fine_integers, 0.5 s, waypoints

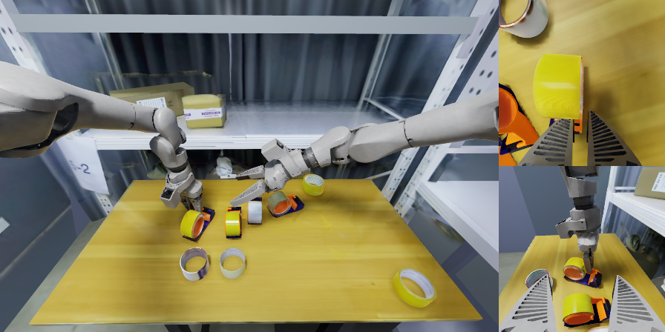R 544 71 207, 7 84 -54, 100 -8 0, 112. L 592 240 47, 13 -5 -99, 32 95 -1, 23. Base. Camera 51 28 649, 82 0 -58, 0 -100 0
54431,7077,20682,-16926,-15635,-9247,11231,59241,24010,4669,4809,29665,-499,2327,0,0,0

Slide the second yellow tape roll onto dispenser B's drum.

54192,6741,22149,-16853,-15737,-9211,10591,58613,24445,6835,4879,29728,-362,2432,-1,0,1
